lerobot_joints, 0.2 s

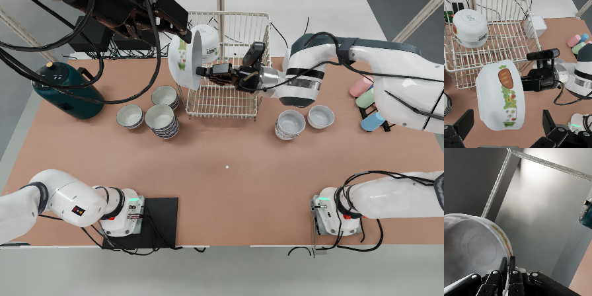R joints 14 -5 33 -126 135 119 -73, 342 86 536, 3 98 22, 41 19 -89, 7. L joints -29 -31 -19 -101 -10 106 -33, 278 121 684, 37 -42 -83, -33 -89 31, 89. Camera -55 18 936, 36 1 -93, -1 -100 -2
{"right_j1.pos": 14.2, "right_j2.pos": -5.1, "right_j3.pos": 33.3, "right_j4.pos": -126.4, "right_j5.pos": 135.0, "right_j6.pos": 119.1, "right_j7.pos": -73.2, "right_grip.pos": 8, "left_j1.pos": -29.3, "left_j2.pos": -30.7, "left_j3.pos": -18.5, "left_j4.pos": -101.0, "left_j5.pos": -9.9, "left_j6.pos": 106.3, "left_j7.pos": -32.6, "left_grip.pos": 100}

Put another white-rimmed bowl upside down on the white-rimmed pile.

{"right_j1.pos": 14.2, "right_j2.pos": -4.1, "right_j3.pos": 33.5, "right_j4.pos": -125.6, "right_j5.pos": 135.3, "right_j6.pos": 119.6, "right_j7.pos": -73.8, "right_grip.pos": 0, "left_j1.pos": -29.0, "left_j2.pos": -31.6, "left_j3.pos": -18.3, "left_j4.pos": -102.4, "left_j5.pos": -10.4, "left_j6.pos": 107.9, "left_j7.pos": -33.7, "left_grip.pos": 100}
